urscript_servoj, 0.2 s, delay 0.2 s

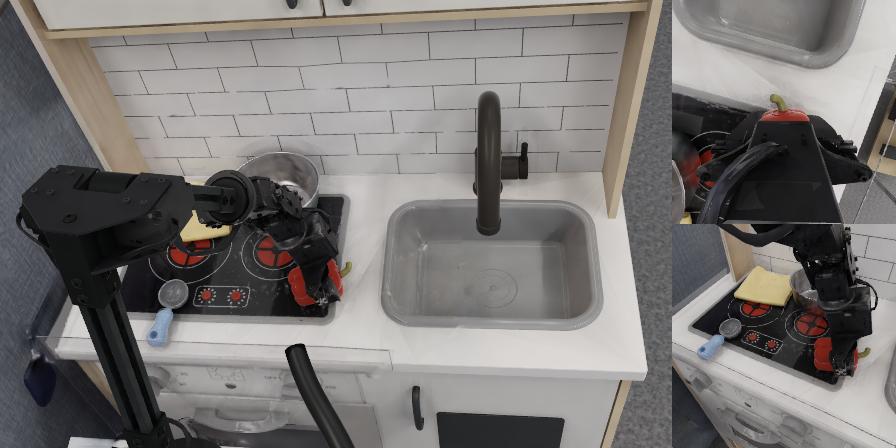R joints -6 15 36 -24 35 86, 286 -71 92, 9 -25 -96, -96 -28 -2, 45. Camera -195 -258 794, 61 20 -76, 15 -98 -15
servoj([-0.1049, 0.2535, 0.6233, -0.4231, 0.6024, 1.5084])
rq_move(52)

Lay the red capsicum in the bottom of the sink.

servoj([-0.0723, 0.0897, 0.6049, -0.3411, 0.7873, 1.4318])
rq_move(119)
